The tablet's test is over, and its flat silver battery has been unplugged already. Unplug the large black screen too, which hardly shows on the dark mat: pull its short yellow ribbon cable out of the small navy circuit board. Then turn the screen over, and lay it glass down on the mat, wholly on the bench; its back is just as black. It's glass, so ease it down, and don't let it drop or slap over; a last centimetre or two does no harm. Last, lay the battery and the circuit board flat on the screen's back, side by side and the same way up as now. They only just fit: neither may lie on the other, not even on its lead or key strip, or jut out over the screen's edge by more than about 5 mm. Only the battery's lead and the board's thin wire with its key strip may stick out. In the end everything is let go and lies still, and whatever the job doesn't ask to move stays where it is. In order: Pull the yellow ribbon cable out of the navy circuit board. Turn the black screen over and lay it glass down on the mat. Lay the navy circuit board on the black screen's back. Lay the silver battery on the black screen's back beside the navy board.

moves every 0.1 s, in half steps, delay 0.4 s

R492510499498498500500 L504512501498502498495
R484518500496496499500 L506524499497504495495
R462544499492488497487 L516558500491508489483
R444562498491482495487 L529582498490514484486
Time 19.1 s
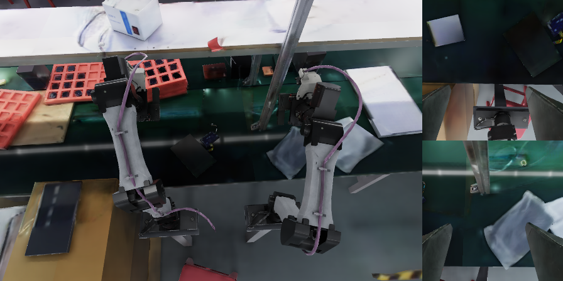C561 R566660369493555583600500508087 L443658360497587550600500506086

R426584496489478492480 L541608494485520476473
R420594495487476490487 L549620493484524471480
R410606494483476490479 L557628496482526467469
R408612495483476492486 L563634497483528465479
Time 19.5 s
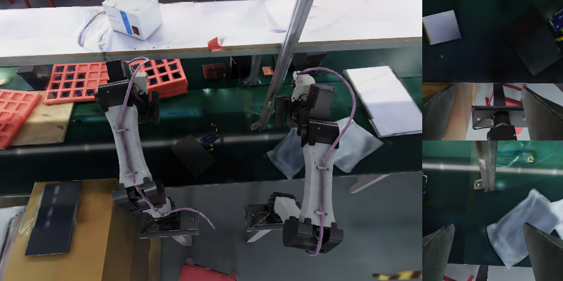C561 R560667369487560579599500516075 L444668361501590544600497504069

R403614499481476491481 L570630508479530463473
R403616501479478491488 L579628513475532460484
R402606505481478491487 L587612526476532458485
R404600507481480491493 L592596533478530458493
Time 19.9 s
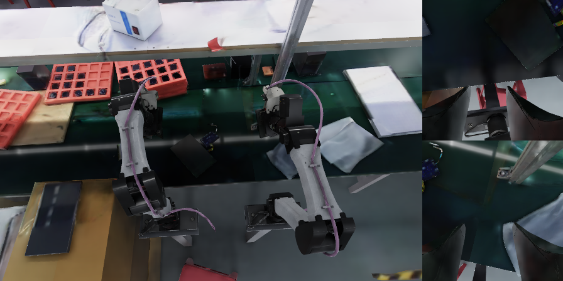C561 R542687368474568569593497538046 L451694360520593531598481495026

R408588511483482492493 L599574546478528458491
R407580513485484492500 L603558557478528458500
R400572520487482494500 L612536582482528455500
R389560531488482496500 L621524592480528453500
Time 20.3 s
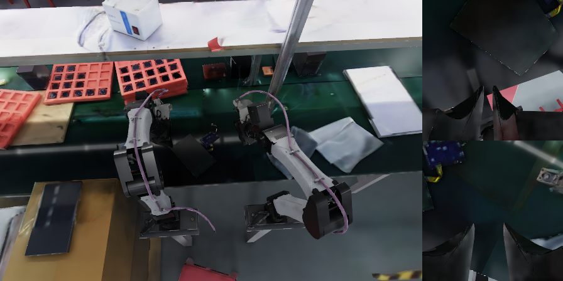C561 R526704369468575557586497552031 L461713363537592512592464487005

R387544541492484499500 L617524589482526453500
R391538541496484501500 L611526584486524456500
R425524532499490504500 L575520557495514467500
R455512522503496506500 L546516535503508476500
